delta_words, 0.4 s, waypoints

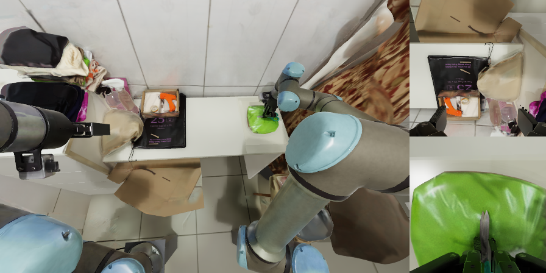R 371 734 529, -1 100 1, -3 -1 100, 11. L -295 386 212, -3 89 46, -100 0 -7, 87. Camera 798, 3 89 46, 100 -3 0

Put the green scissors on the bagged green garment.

R down 2 tipnear 1 open 34 L open 1
